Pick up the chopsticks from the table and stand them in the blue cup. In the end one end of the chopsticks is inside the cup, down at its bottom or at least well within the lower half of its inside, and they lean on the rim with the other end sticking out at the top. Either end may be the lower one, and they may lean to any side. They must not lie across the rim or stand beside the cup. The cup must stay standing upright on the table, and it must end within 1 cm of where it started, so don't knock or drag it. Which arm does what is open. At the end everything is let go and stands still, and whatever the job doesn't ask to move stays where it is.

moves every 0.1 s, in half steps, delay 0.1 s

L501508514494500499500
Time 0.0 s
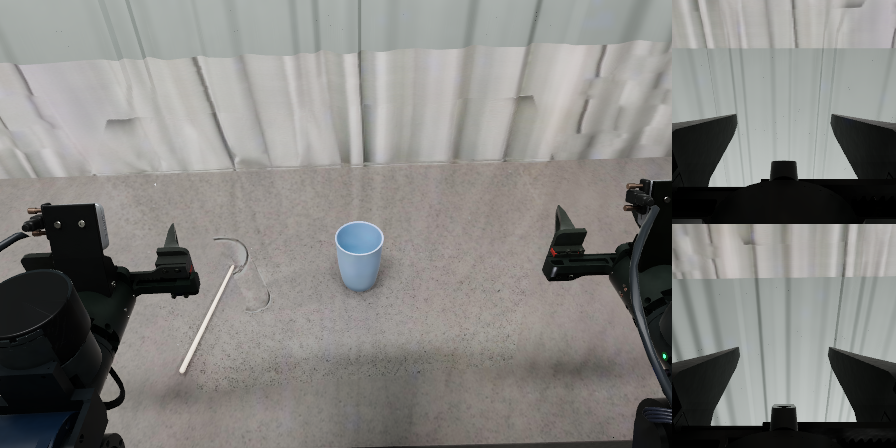C543 R571591355496504600400499496084 L444591348494508599400499494084

L501514530488502501500
L502520544486502503494
L503518551486504503494
L503526555484504503493
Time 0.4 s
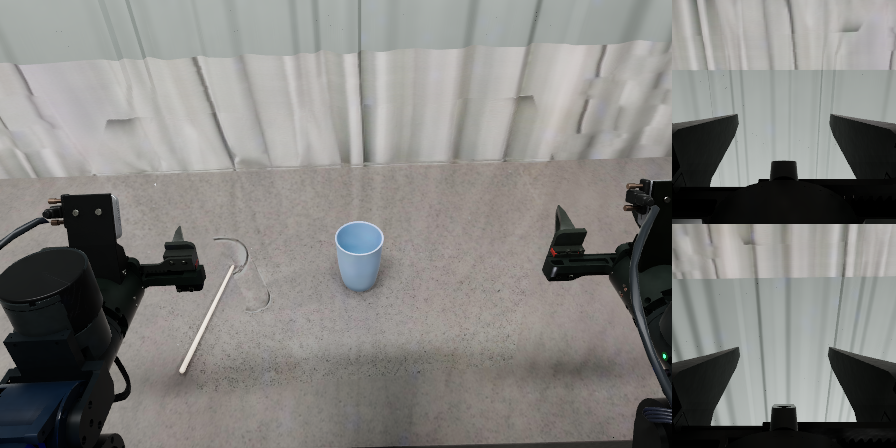C543 R571591355496504600400499496084 L444597354494521598400499494081

L505532559482506502500
L506524547486506503500
L506530545484506505500
L506544545480506504500
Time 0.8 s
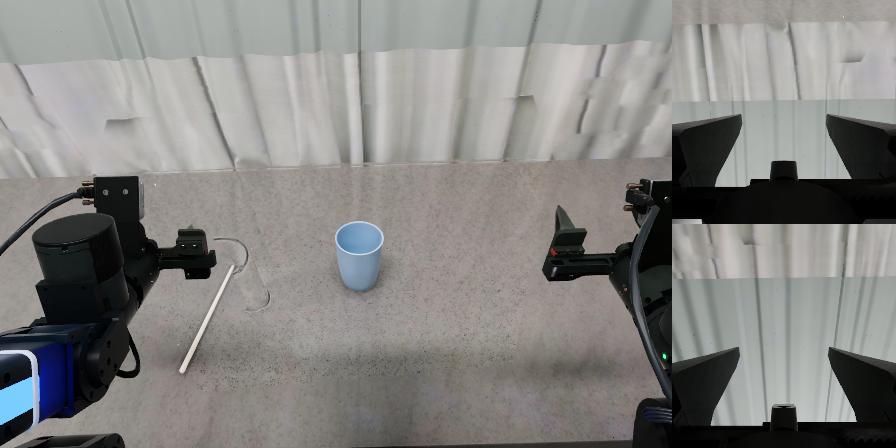C543 R571591355496504600400499496084 L444605364495536593400497496076

L506550543478506504500
L506552541476506504494
L508558543472508503494
L507552533474508502500
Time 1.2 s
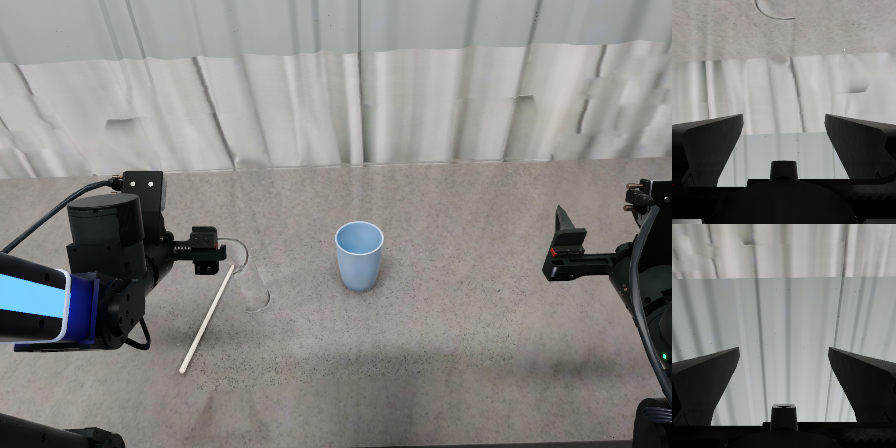C543 R571591355496504600400499496084 L444617372496552585400494499071

L508558527470508501500
L507566529466508503500
L506554519472506501500
L507556515470506501494
